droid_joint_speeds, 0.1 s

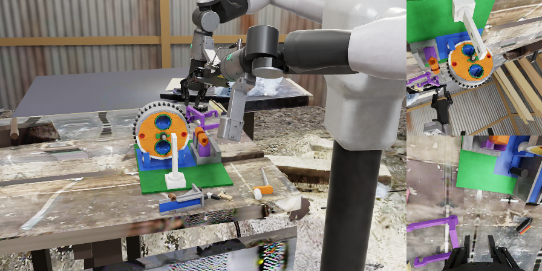R joints 109 56 -116 -104 10 27 70, 437 -239 115, 17 -2 -98, 94 31 16, 27. L joints -114 75 118 -116 115 -6 27, 430 102 264, 42 -81 -40, 90 31 31, 34. Camera 489 1137 531, -6 -93 -36, -100 6 0

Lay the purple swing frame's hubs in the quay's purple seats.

[0.10, 0.02, -0.17, 0.00, -0.22, -0.13, 0.20, 0.60, -0.30, 0.05, -0.21, -0.45, -0.69, -1.08, -0.75, 0.68]
